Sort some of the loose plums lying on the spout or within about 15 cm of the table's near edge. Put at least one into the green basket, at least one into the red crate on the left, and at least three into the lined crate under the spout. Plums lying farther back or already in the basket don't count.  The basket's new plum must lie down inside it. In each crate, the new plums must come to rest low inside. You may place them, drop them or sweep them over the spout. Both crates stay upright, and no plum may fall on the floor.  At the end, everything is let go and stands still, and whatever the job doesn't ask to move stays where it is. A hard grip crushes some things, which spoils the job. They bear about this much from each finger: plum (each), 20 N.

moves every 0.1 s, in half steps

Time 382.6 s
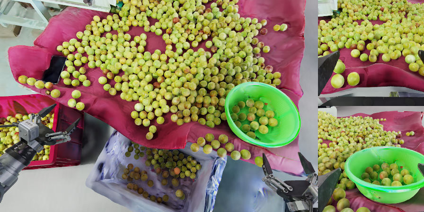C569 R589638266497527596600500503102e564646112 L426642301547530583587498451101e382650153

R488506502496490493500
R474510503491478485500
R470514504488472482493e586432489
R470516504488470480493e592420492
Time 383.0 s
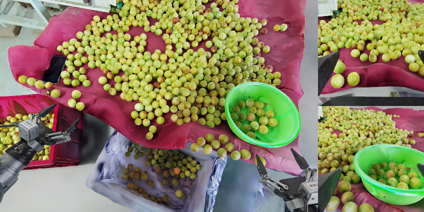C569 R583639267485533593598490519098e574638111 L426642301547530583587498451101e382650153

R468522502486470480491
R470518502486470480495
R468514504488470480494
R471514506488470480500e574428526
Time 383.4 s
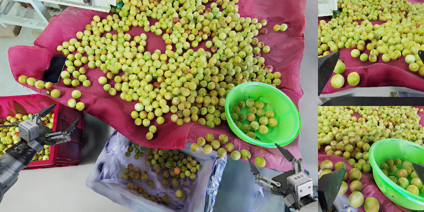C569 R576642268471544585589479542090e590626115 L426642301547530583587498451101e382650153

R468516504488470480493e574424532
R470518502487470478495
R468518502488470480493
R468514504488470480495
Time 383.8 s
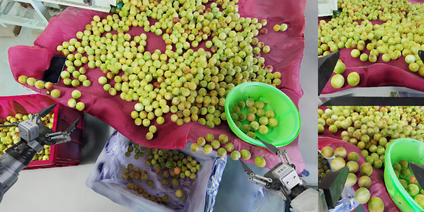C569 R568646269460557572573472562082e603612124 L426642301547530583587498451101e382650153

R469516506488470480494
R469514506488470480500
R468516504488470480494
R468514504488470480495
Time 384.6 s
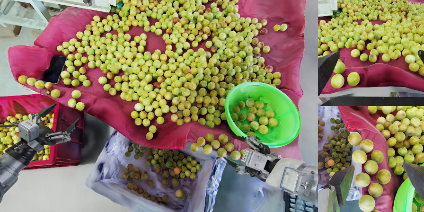C569 R554651271455579541530470591068e619582155 L426642301547530583587498451101e382650153

R468516504488470480494
R468518504487470478500
R470516504486470478494
R468514504488470480495
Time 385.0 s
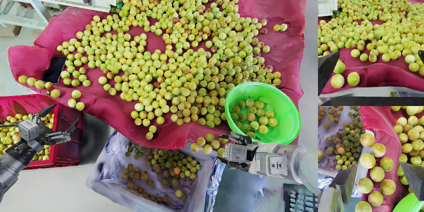C569 R547655271461589524504476597061e617566175 L426642301547530583587498451101e382650153

R471514508488470480493e474450595
R468514504488470480495
R481506508494482489500
R485506505494484491500
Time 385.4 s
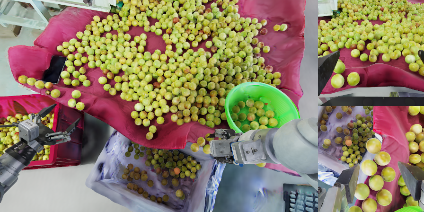C569 R541657272468594511485483597055e612557191 L426642301547530583587498451101e382650153

R484510503492482489500
R480508504494482489500
R491506504496490493500
R491504504496492493493
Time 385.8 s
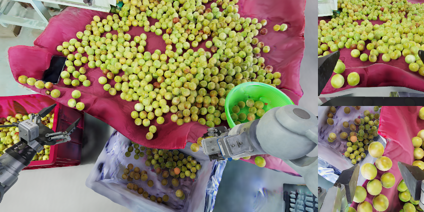C569 R538658272473596504474489596054e608554200 L426642301547530583587498451101e382650153

R491504504496490493493
R486504503496488493495
R488506502495488493500
R486504503495488493500
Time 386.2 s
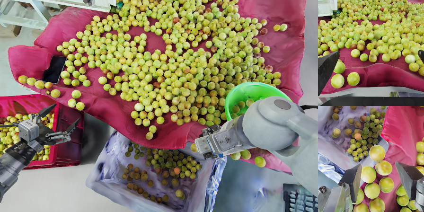C569 R535659272479598499466494594049e604551206 L426642301547530583587498451101e382650153

R493502505497494495500
hold
hold
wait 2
R498530498
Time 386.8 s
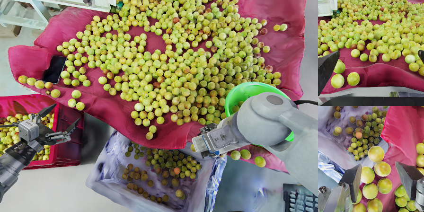C569 R535660273480598498464495593049e602551209 L426642301547530583587498451101e382650153

R494560499
R496548493
R495540493
R490548500
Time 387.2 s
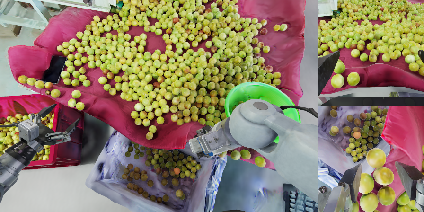C569 R533670273480598498464495593049e601554212 L426642301547530583587498451101e382650153

R491550494
R493540495
R496520501500500500495
R500508500500500500495
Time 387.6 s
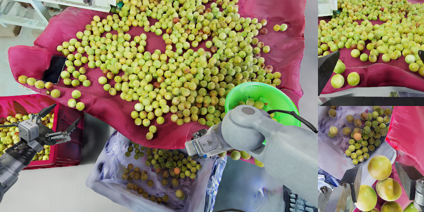C569 R532676272480598497464495593046e600557216 L426642301547530583587498451101e382650153

R502500502500500500490
R500500500500500500490
R500500500500500500490
R500500500500500500490
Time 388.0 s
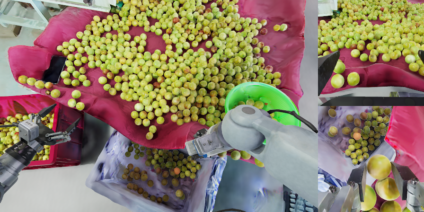C569 R532676273480598497464495593033e600557216 L426642301547530583587498451101e382650153

R500500500500500500490
R500500500500500500490
R500500500500500500495
R500500500500500500495
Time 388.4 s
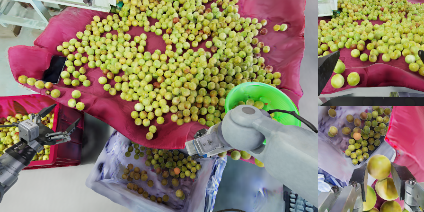C569 R532676273480598497464495593031e600556215 L426642301547530583587498451101e382650153

R500454500500500500495
R500410500500500500505
R497430507
R498476502
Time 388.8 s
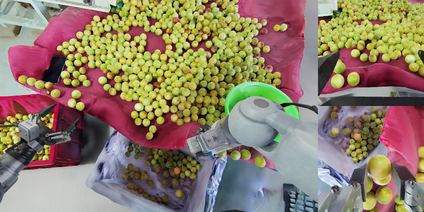C569 R532665273480598498464495593031e601552212 L426642301547530583587498451101e382650153

R499500494
hold
hold
R521476514
R545450530
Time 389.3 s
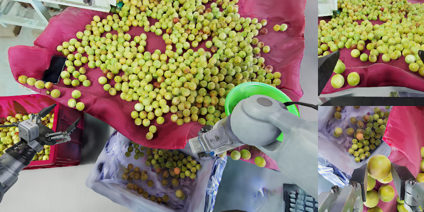C569 R535662273480598496463496593031e601552211 L426642301547530583587498451101e382650153

R559448550
R557462550
R551472543
R556482544
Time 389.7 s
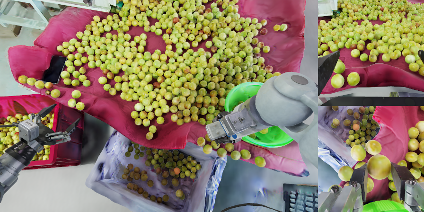C569 R545655281480598497463496593031e602551209 L426642301547530583587498451101e382650153

R560488547
R555494540
R555500540
R558506544
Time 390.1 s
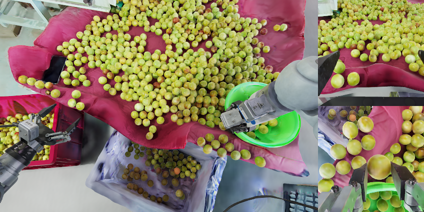C569 R556654289480598497463495593031e601552210 L426642301547530583587498451101e382650153

R555508540
R555510540e487500519
R557512542e484500524
R555512540
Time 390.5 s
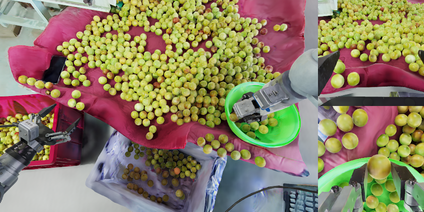C569 R566656297480598497463495593031e599554215 L426642301547530583587498451101e382650153

R554520536
R554528538
R550528535
R547534533
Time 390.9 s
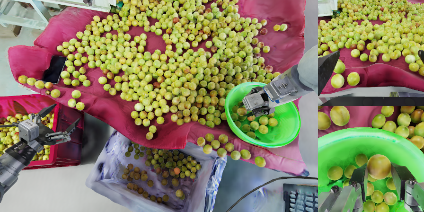C569 R576661304480598497463495593031e598558220 L426642301547530583587498451101e382650153

R547542533e482524534
R540540529e482520532
R538538525
R533540524
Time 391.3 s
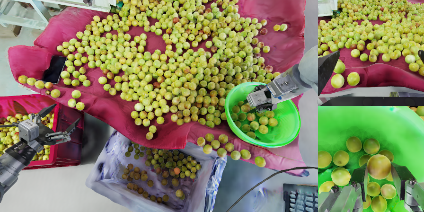C569 R583669309480598497463495593031e595563226 L426642301547530583587498451101e382650153

R528540519
R524530516
R513514512
R510512510
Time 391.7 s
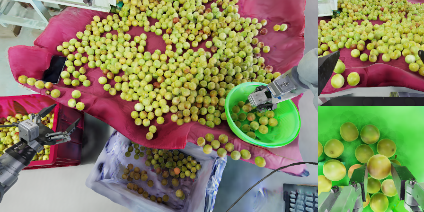C569 R587675311480598497464496593031e593568229 L426642301547530583587498451101e382650153

R508514511
R510516508
R508512509
R508510511
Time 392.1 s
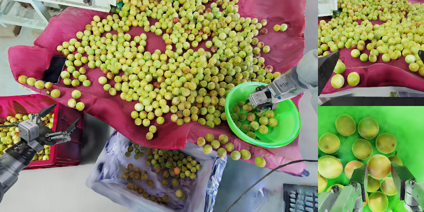C569 R588677312480598497464496593031e592570231 L426642301547530583587498451101e382650153

R508512509
R508512509
R505508507
R501502504502500502517
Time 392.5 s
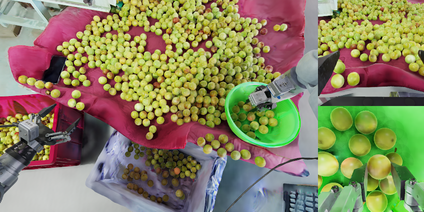C569 R589679313480598497464495593033e592572232 L426642301547530583587498451101e382650153

R500500502502500502517
R500500500500500500513
hold
hold
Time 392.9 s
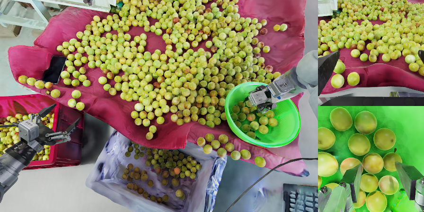C569 R589679313480598498464495593047e592572231 L426642301547530583587498451101e382650153

hold
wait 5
R495466485502510500500
R488434470502522500500
R481410455504528499500
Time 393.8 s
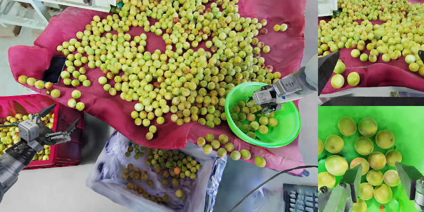C569 R589671310481598502476494597047e597565224 L426642301547530583587498451101e382650153

R469410445504528499500
R463422428502528498500
R458434421502530498500
R459460418502526500500
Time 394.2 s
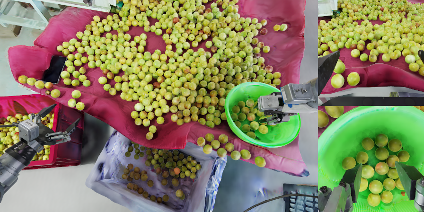C569 R585655297484598508500491600047e604552205 L426642301547530583587498451101e382650153

R462476424504520499500
R469490435502516500500
R467494437502514500500
R468500433502518500500
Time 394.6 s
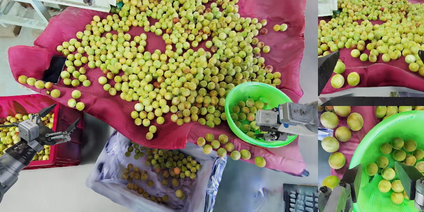C569 R580653285486598513515489598047e609550191 L426642301547530583587498451101e382650153

R470502439500514500500
R469506437500514500500
R472508440502518500500
R472512442502516500500
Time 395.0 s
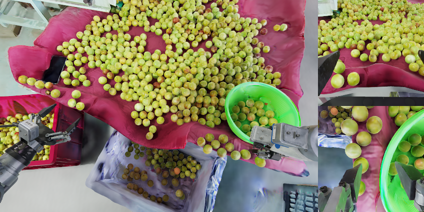C569 R575654273489598516528488595047e613553180 L426642301547530583587498451101e382650153

R478508463502508500500e500492471
R482512473500506500500e495484485
R491516477500508498500
R491518475500508498500
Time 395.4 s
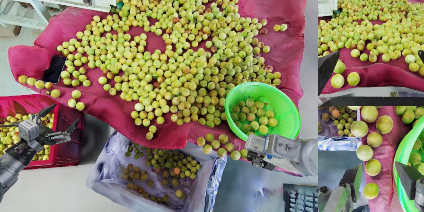C569 R573657268491598517535487593047e613552176 L426642301547530583587498451101e382650153

R490516480502506500500
R489512484502504500500e491478496
R491512485500504500500e484464501
R497508486500504498500
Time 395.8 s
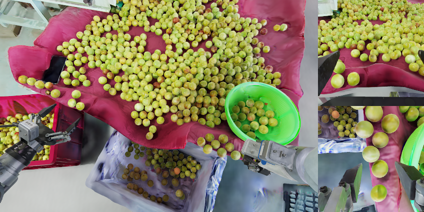C569 R572659265492598518538486591048e612549175 L426642301547530583587498451101e382650153

R495510485
R493510487500504500500e488476500
R496506491e486472503
R501502494
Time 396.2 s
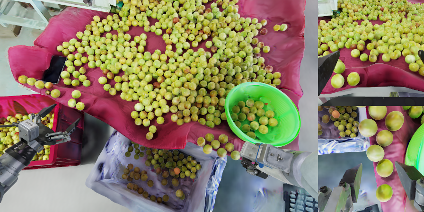C569 R571660263492598518541486590048e610547175 L426642301547530583587498451101e382650153

hold
hold
hold
hold
hold
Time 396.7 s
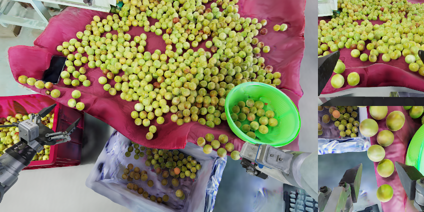C569 R571660263492598518541486590048e610547175 L426642301547530583587498451101e382650153

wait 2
R499528504500510502500
R497556507499520504500
R496568503497514505500e494502550
R498564511498506502500e485488558
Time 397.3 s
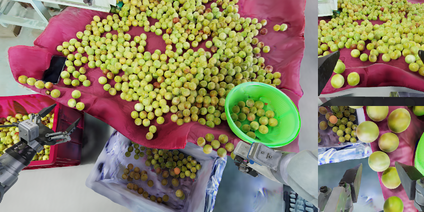C569 R569670265491598519549488586048e610548181 L426642301547530583587498451101e382650153

R506552509
R503542504
R501520506500502498495e487488527
R503506504500502500495e487482517
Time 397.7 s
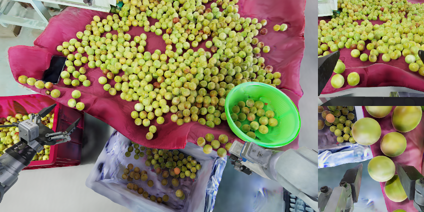C569 R569677266492598518550488586045e609547188 L426642301547530583587498451101e382650153

R507500503500500498490
R506500501500500500490
R502500502500500500490
R504500501500500500490
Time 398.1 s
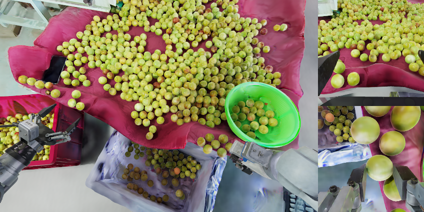C569 R570677266492598518549488586034e608546188 L426642301547530583587498451101e382650153

R502500502500500500490
R500500502500500500490
R500500500500500500495
R500500500500500500495
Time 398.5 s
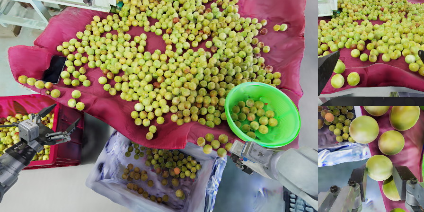C569 R570677266492598518550488586033e608546188 L426642301547530583587498451101e382650153

R500462500500500500495
R500424500500500500505
R499442504
R498482500e485476497
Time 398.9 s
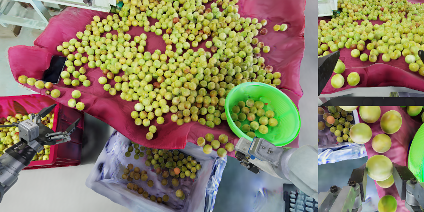C569 R570667267492598519550488586033e606542184 L426642301547530583587498451101e382650153

R496502493e487484507
hold
hold
hold
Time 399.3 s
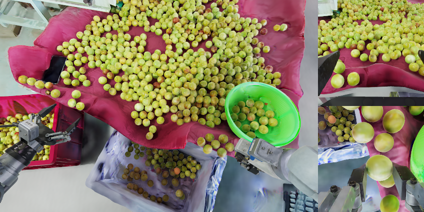C569 R570668266492598518550488586033e605540184 L426642301547530583587498451101e382650153

hold
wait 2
R475498485
R451494469
R444494466e476468505
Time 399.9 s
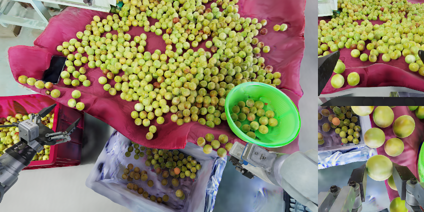C569 R564667262492598518550488586033e605539184 L426642301547530583587498451101e382650153

R444504466e469462516
R446512462
R443516458
R446526462e475482538
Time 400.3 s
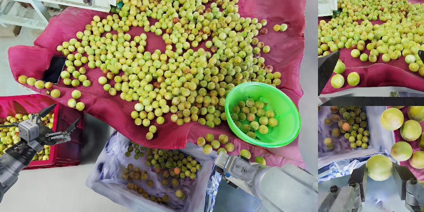C569 R553669256492598519550487586033e601535188 L426642301547530583587498451101e382650153

R448540463e464478556
R456542464
R461550467
R462558475e470510577
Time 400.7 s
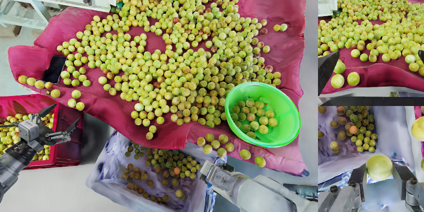C569 R545678251492598519550487586033e596535199 L426642301547530583587498451101e382650153

R464558472e461506583
R472558473
R475554476
R476546480
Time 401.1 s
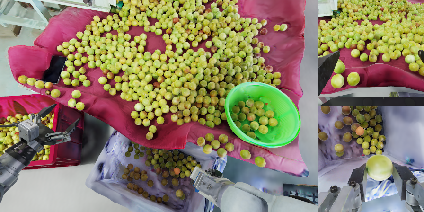C569 R540689247492598519550487586033e592539212 L426642301547530583587498451101e382650153

R479538486e478522551
R486522493e474504536
R495518495
R495518497
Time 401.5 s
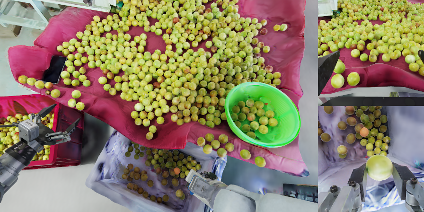C569 R537693245492598518549488586033e588542219 L426642301547530583587498451101e382650153

R491520496
R491516498
R494514499
R496510501
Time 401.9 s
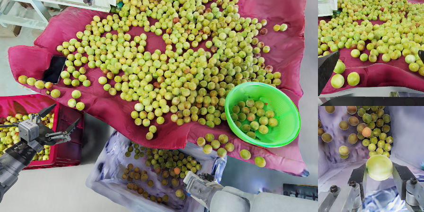C569 R536696244492598518549488586033e588545222 L426642301547530583587498451101e382650153

R494510501500500500515
R494512501500500500515
R496510499500500500511
R498506500
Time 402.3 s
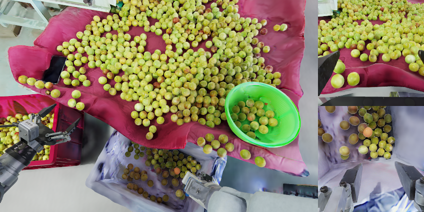C569 R535698243492598518549488586047e588547224 L426642301547530583587498451101e382650153

hold
hold
hold
hold
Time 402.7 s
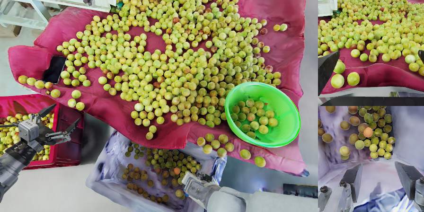C569 R535698243492598518549488586047e589546222 L426642301547530583587498451101e382650153

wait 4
R524468509506508509500
R548436515512514518500
R566414515513520522500
R568408515513520524500
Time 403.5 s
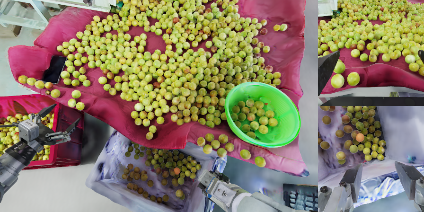C569 R544685247481595526559489580047e598539200 L426642301547530583587498451101e382650153

R572406522515520524500e547472305
R573410520515522524500e525484318
R585420528517524525500
R596432532517524525500
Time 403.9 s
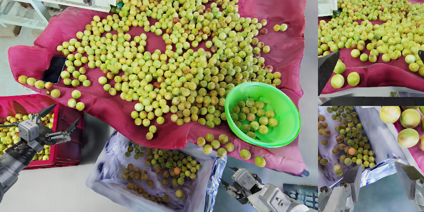C569 R559668251469586539571494570047e603534167 L426642301547530583587498451101e382650153

R595458528514520520500
R584480524511516514500
R569490517509514513500
R543494512506510509500
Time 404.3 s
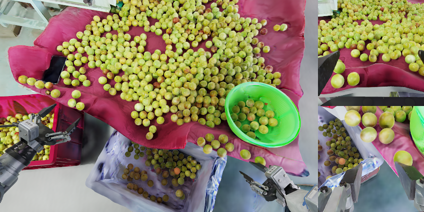C569 R573664255464579549579497562047e603535158 L426642301547530583587498451101e382650153

R534500508504506507500
R530502508504506507500
R534504509505506505500
R526502507503504505500
